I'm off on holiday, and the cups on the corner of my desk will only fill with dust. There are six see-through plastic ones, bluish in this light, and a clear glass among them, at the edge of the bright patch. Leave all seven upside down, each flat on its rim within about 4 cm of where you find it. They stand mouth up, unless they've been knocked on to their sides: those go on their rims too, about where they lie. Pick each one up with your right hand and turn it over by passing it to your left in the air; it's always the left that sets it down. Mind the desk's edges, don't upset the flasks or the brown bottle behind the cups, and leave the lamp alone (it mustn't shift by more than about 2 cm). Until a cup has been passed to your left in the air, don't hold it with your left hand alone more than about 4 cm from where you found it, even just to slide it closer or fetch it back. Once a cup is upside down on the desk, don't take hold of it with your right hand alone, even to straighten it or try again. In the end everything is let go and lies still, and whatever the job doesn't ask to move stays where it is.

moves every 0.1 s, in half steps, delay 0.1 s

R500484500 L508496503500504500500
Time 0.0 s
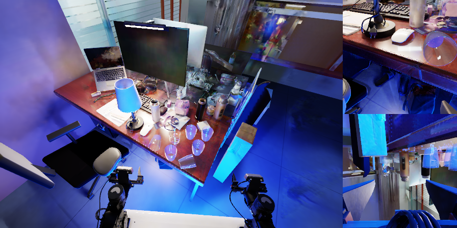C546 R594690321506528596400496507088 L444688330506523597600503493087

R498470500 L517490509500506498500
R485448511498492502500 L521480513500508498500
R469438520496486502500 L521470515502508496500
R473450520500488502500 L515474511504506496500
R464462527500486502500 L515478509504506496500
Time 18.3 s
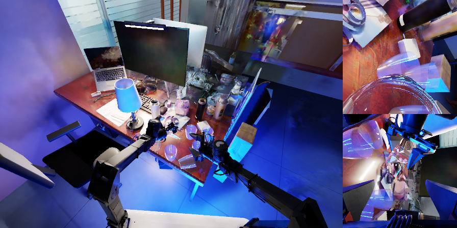C546 R525662355437533570495408539088 L503674382560551562569428492073

R514570473450514475500 L497518514509514541490
R514570473452514473500 L497518514507516542490
R516572473454514471500 L497518512507516542490
R518570471456514469500 L499518510507518540490
R518568471456514469500 L499518510505520540490
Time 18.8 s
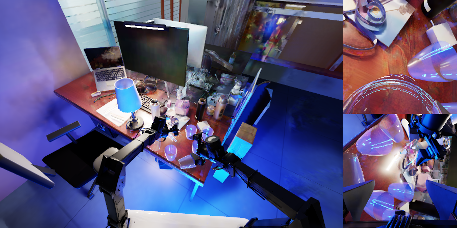C546 R525668352449559563490423563088 L501681384546568557588456482073

R518566471458514467500 L501518510503522538490
R520566469460514467500 L499518508503524538490
R522564468464512464500 L500520506503526538490
R524560468466512464500 L500520506501526538490
R524560466465512462500 L500520504500524534490
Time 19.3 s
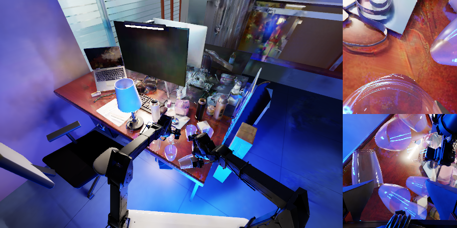C546 R525674349467579552485441579088 L501689385532582548593484466073

R526558464465512460500 L498520504500524532490
R528558464467510460500 L498518504501516520490
R530556464471510460500 L500516506503508510490
R528546470478506469500 L502504506
R528542472480504471500 L503504508
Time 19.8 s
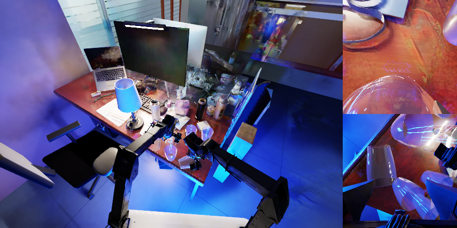C546 R525681346487590540480458588088 L500695385523588543589499455073

R526538474480504471500 L505504508
R526538472482504473500 L505504508
R528538470482502473500 L503504508
R528536472484502473500 L503504508
R526536474484502475500 L502506506
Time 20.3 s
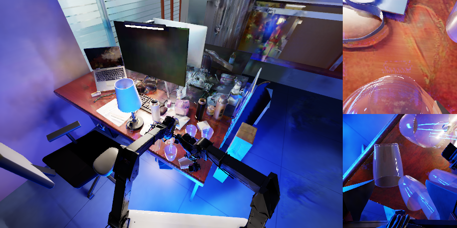C546 R525684344497593536479464591088 L500698385523587543589499454073

R526534474487502479500 L502508504
R529528478487502483500 L500508500
R529524478489500485500 L498506500
R529524478489500485500 L498506498
R527522480489500485500 L500506496
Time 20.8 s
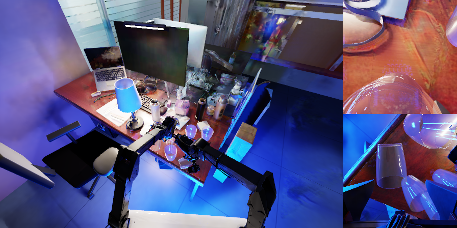C546 R525686343500594534478467592088 L501698386524586545589499454073

R525520482489500485500 L500506498
R525520482489500485500 L498506498
R521516485491500489500 L498506498
R513510491495500492500 L500504498
R508506495 L500504496
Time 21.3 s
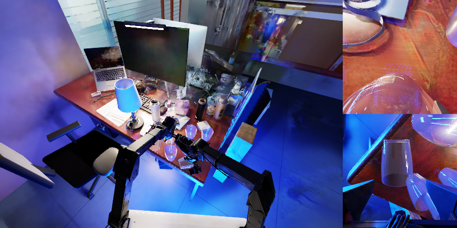C546 R528688341505595530477471593088 L501698386524586545589500454073

R504504498 L498504498
L498504498
L500504498
L500504498
L498504498
L498504498
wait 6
R500508502 L500502498498500500516
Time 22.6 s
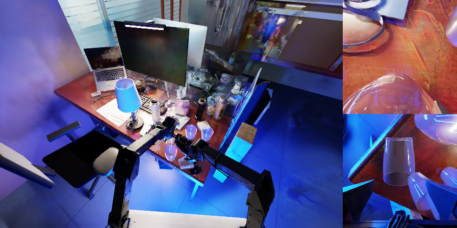C546 R529689341507595530476473593088 L501698386524586545589500454073

R502516506 L500500498500500500516
R501524510 L498486494500500500513
R499524512 L500456502506500498500
R499524512 L496440500508498495500
R499524512 L494434500508496493500
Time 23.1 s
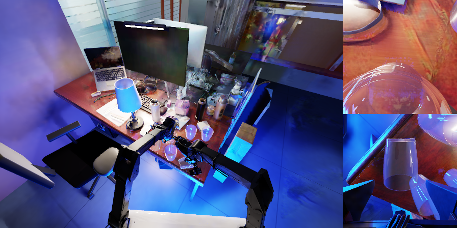C546 R529693342507595529477473593088 L500699384522588541589500454087

R499526512 L492438503509492487500
R499526512 L490444503509486481500
R499524512 L488448507510478471500
R499522512 L491450509512476465500
R497514510 L499458512510482473500
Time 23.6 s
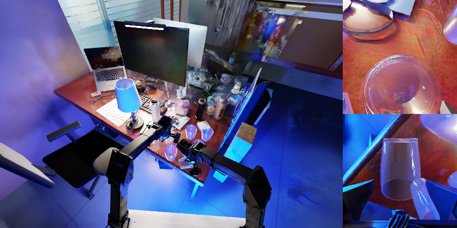C546 R530699344508595529477473594088 L497691382527585546592491462087

R497514508 L499460514512482473500
R496514506 L499462510512482471500
R498514506 L499462512510484471500
R498512506 L499458514512484471500
R497512508 L499460512510482471500
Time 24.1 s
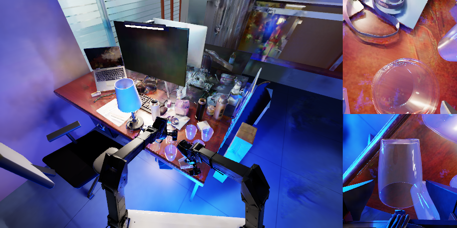C546 R530703345508595529477473593088 L495688382534578552594476475087

R496510506 L501464512511488479500
R496508504 L501464512509492483500
R496508504 L499466510509494485500
R496508504 L499468510509496489500
R498504502 L503470510509498491500
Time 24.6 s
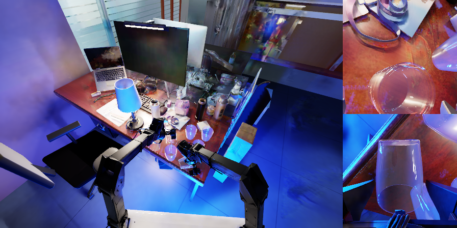C546 R530705346508595530477473593088 L494686383538573556592466482087

L505474508508500493500
L503474508508500495500
R496498502 L503474508508498495500
R496498502 L503474508508498495500
L503480508506500496500
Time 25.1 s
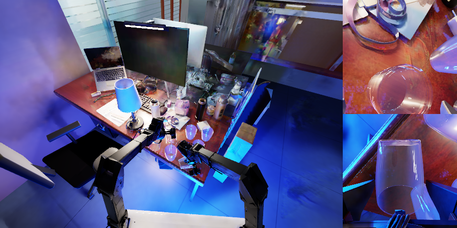C546 R530706346508595529477473593088 L494684383539572557592464482087

L500488506
L500492504
L502496502
hold
hold
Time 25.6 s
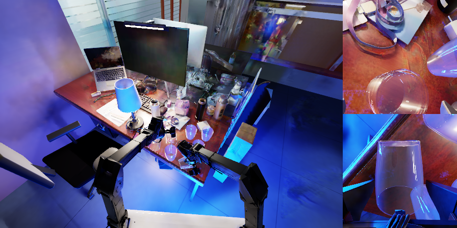C546 R530706346507595529477473593088 L494683384540570559591463482087

R500500500500500500462
R500500500500500500462
R500500500500500500475
R500500500500500500477
R500500500500500500477
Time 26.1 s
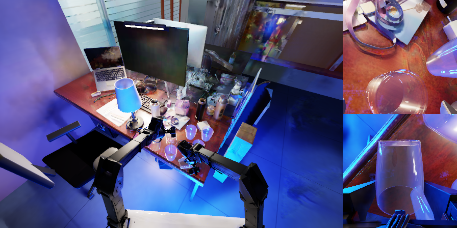C546 R530706346507595529477473593074 L494682384540570559591463482087

R500500500500500500477
R502486498 L503494490
R504472496 L505488480500500496500
R505450492502500502490 L508482463501500490500
R507436489506498502490 L509480455499498486500
R507432489508498501490 L513476453499496480500
R507434491512500499490 L513476453500496474500
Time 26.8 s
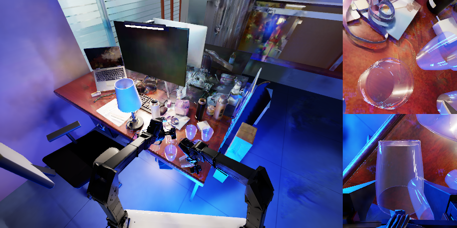C546 R530695344505595532477470592074 L496677376545566560588456482087

R508438497516502499490 L513476453500494468500
R506438500520502501490 L515476455500494464500
R504440504524502502490 L515474457497492460500
R503444508526504502490 L515474457497494458500
R499450512528506504490 L513474459495496456500
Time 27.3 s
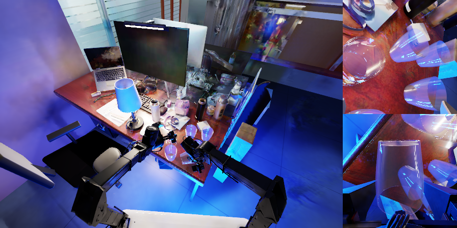C546 R531682344503590544477458588074 L499671366558553562575435486087

R499450514530506506490 L513474461495496456500
R497450516533508508490 L514476463493498456500
R495452520533510508490 L514476465493500456500
R493458520533510510490 L514478465491502459500
R493460520533510512490 L512478467491502459500
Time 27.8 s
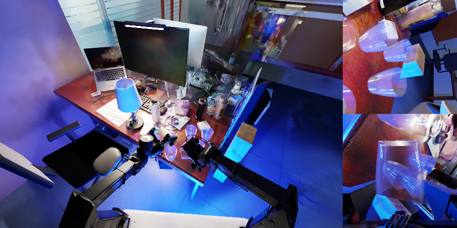C546 R530672346500578563482439577074 L502665357571533562549413490087

R493460520533512512490 L510482469491504459500
R493460520533512512490 L508482473491506460500
R495464520531514512490 L508482475491508462500
R495468520527512512490 L506484478492508466500
R497476514519510509490 L503492486495504478500
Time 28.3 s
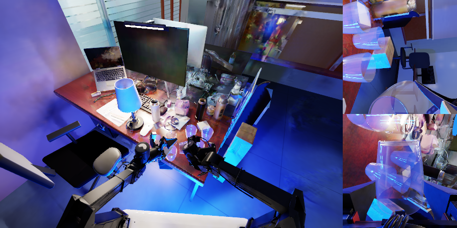C546 R529665350500563578493422563074 L504661350581514557520402495087

R497478512517508509490 L501492490495504482500
R497480510517508507490 L501494490495504482500
R499480510515508507490 L503498490495504486500
R499480510513508507490 L503500490495504488500
R499482510513508507490 L503500490493506488500
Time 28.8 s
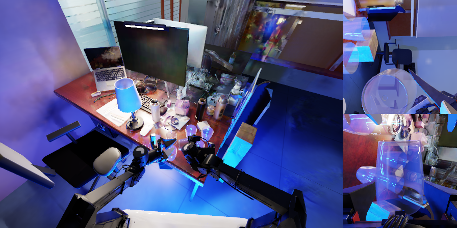C546 R528662352500555584499416555074 L505658347584504554506400498087

R497482510510506505490 L503502488495506490500
R497484510508506503490 L503502490496504494500
R499488508506504504490 L502504494
R498490506504504502490 L500506498
R498492504 L500508500
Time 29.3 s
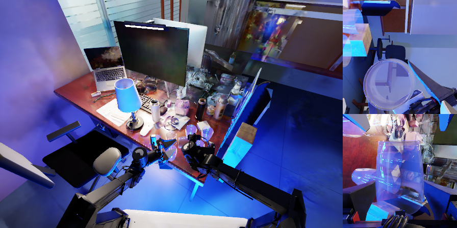C546 R527660353501551586503414551074 L506657345586500552500400500087

R500494504 L500508498
R500496502 L500508500
R500496502 L500508500
R500496502 L500506500
L500506500
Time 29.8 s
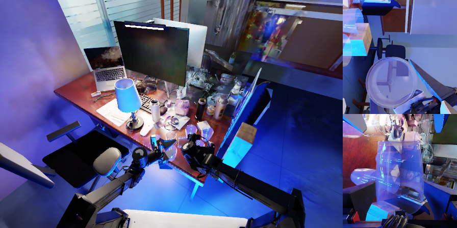C546 R527659353502551586503414551074 L506657345586500552500400500087

hold
hold
hold
L510502505
L521500511500500498500
L529494518502498494500
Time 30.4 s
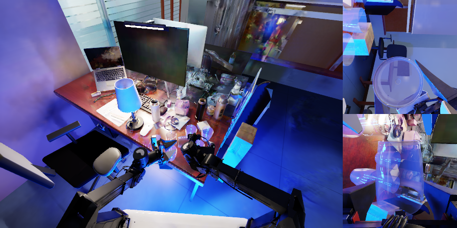C546 R527659353502551586504414550074 L507659345586502551501400502087

L530488522503494492500
L526486522504494494500
L521486521504496494500
L513486515504498496500
L511488511
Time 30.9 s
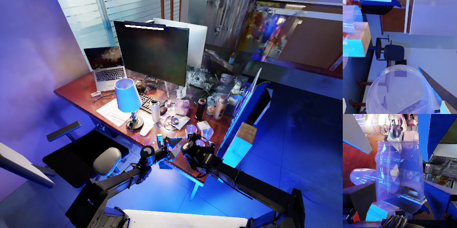C546 R527659353502550586504414550074 L514659349586499552498400502087

L511488511
L511490511
L511490511
L511490511
L507492510
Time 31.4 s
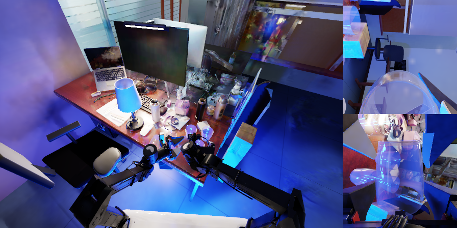C546 R527659353502550586504414550074 L517659351586499552498400502087

L505490510
L507488510
L505488508
L502490506
L500492504
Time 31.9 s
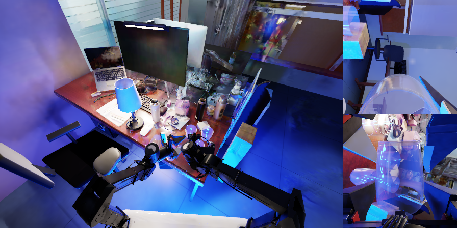C546 R527659353502550586504414550074 L518659352586499552498400502087

L498492504
L498492504
L498492504
L500492502
L500496502
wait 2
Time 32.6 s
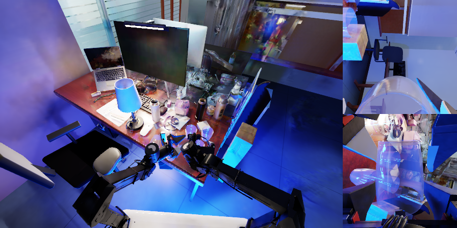C546 R527659353502550586504414550074 L518658352585498553497400501087

L500498500500500500460
L500500500500500500460
L500500500500500500471
L500502500500500500480
L500502500500500500480
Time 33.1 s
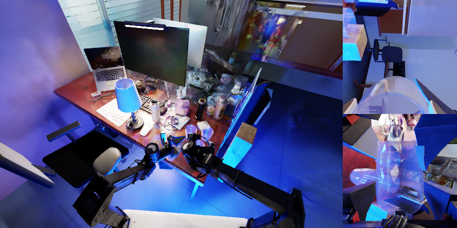C546 R527659353502550586504414550074 L518658352585498553497400501066

L500502498500500500480
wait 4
R500500500500500502515
R500500500500500502515
R499496492500498500512
R503496484500496498500
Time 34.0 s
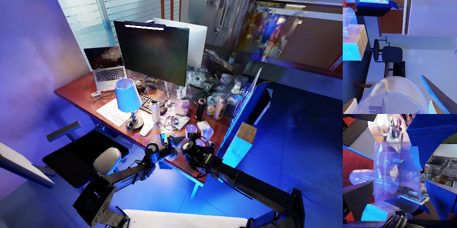C546 R527658353501550587505413550086 L518658352585498553497400501066

R506492470498494498500 L502498498
R511494461498492498500 L504500496
R521500456498490494500 L507508489503500510490
R529506456495490490500 L511514485505498520490
R533510460495486482500 L513520483508498528490
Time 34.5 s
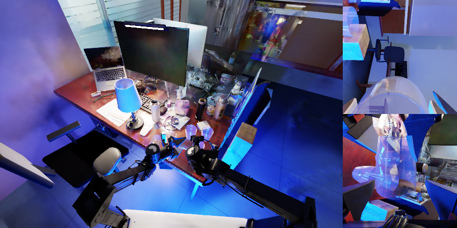C546 R530656346497549587503413549087 L519659351585500553500400500066

R536514464495484478500 L513524485508498534490
R538516467492478472500 L511526487509498538490
R536518469490474467500 L511526487509500538490
R534522470489470461500 L509524489510500535490
R532524470489468459500 L509524489511502537490
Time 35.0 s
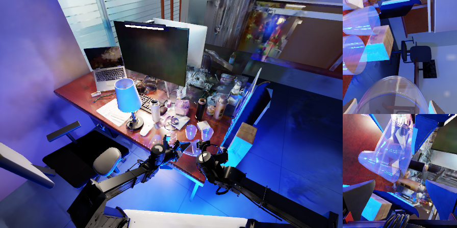C546 R539657338494553585478417551087 L522665347582521554529405493065

R530524474489468459500 L509522491513504537490
R530524476489468461500 L510522493513504539490
R530526476491466460500 L508526493513506539490
R530526474491466460500 L508530493513506541490
R528524476491466460500 L508532495511508543490
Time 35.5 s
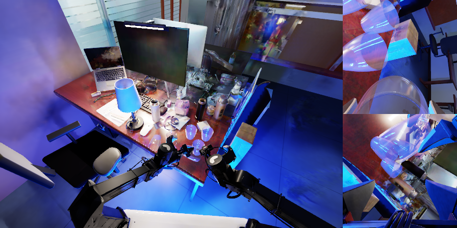C546 R545659334491558581448428546087 L524670345576538553553417484065

R527524478489466461500 L506530498513510543490
R525524478489466463500 L506530496513512543490
R525524478490466465500 L504532498511512543490
R523522478492468464500 L504532498511514541490
R521522481492468466500 L502532500511514541490
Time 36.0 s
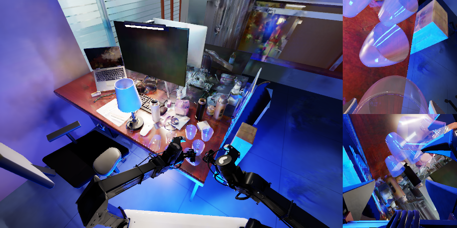C546 R552662330489564576422447534087 L526677344565557551575440471065

R519524483492466466500 L502530500511514543490
R519522483492466468500 L502528500511516543490
R517520483492466470500 L500528500511518541490
R517520483492468470500 L500530500509518541490
R513520483492468470500 L500528500509518541490
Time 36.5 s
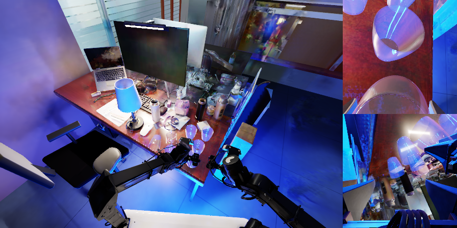C546 R557664328488569571406470513087 L528684344549573548585473455065

R513520483492468472500 L500528500509518541490
R513518485492466472500 L498528502509518540490
R511518485492464472500 L498530502506518536490
R509518485492464474500 L498530504504510524490
R509514485493468478500 L498526504501504512490
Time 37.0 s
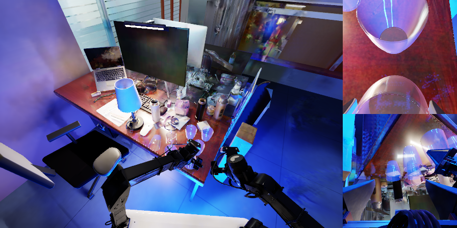C546 R560666326487573567401488494087 L529690344536581546582496443065

R505512490495478486500 L498516504
R501510490495482488500 L500512504
R501510490495484490500 L502512504
R503510490495486492500 L500514502
R503510492496488494500 L500514502
